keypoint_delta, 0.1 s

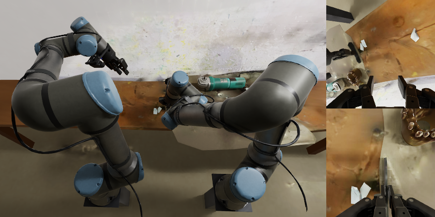R 17 924 589, -14 97 18, 99 15 -3, 8. L -225 749 691, 42 90 -7, -82 41 40, 51. Camera 953, -1 85 53, 100 1 0

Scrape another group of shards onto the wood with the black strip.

R492502500514502501505499501 L500500500504498498496502502
